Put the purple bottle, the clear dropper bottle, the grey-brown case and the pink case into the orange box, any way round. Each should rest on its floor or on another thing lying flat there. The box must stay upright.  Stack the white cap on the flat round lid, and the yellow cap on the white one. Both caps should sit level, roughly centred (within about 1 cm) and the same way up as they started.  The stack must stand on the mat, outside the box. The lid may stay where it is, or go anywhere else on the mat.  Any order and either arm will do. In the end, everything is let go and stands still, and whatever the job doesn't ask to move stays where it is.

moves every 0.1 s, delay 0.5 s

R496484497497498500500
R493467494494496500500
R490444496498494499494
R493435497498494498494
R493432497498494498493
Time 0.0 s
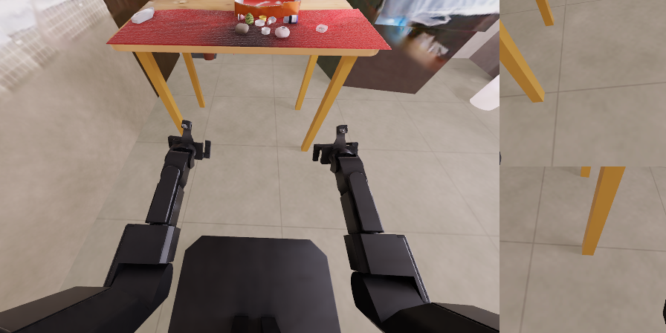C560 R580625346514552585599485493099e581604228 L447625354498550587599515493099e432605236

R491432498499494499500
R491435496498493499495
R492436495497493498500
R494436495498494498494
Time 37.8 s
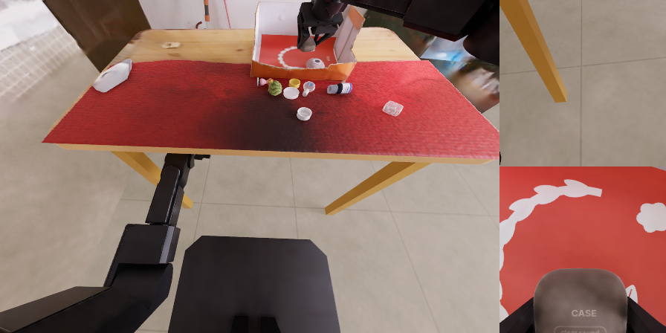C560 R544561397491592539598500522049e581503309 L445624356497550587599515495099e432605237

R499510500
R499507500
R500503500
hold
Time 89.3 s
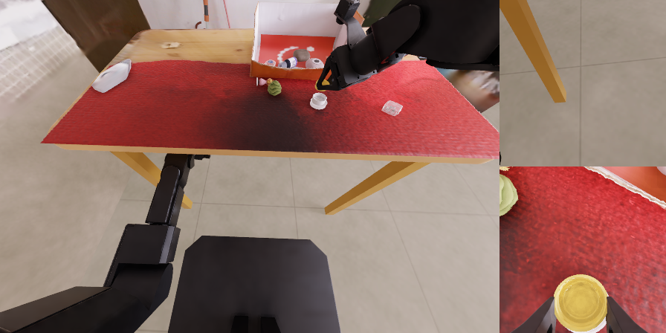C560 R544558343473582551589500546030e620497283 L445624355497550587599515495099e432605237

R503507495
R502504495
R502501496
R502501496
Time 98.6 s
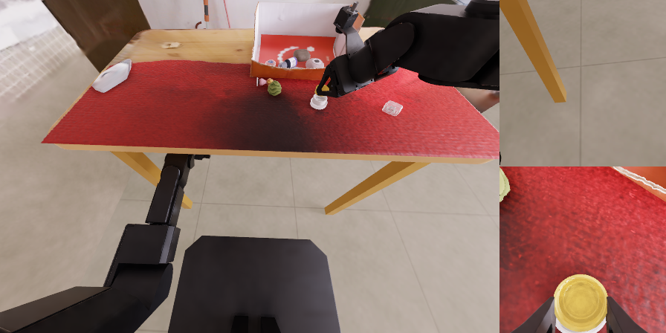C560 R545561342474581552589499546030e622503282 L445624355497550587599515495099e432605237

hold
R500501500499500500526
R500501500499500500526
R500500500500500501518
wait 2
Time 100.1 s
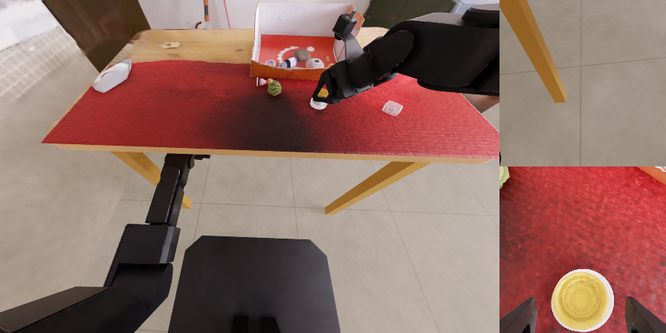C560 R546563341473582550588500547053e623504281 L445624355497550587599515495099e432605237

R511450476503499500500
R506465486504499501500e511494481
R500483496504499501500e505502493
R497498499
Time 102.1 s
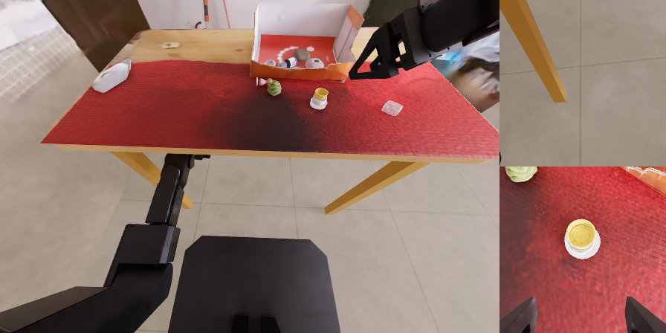C560 R553542328473582551588500547053e632496267 L445624355497550587599515495099e432605237

hold
hold
hold
hold
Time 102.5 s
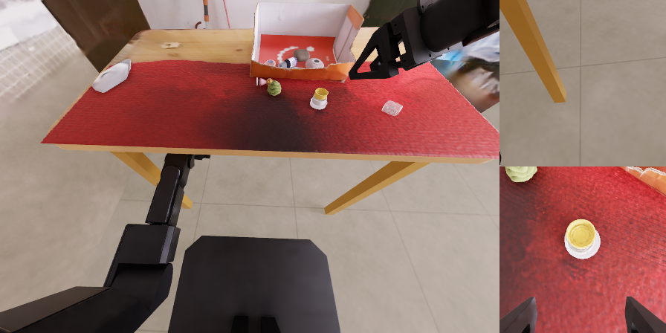C560 R553542328473582551588500547053e632496267 L445624355497550587599515495099e432605237

done
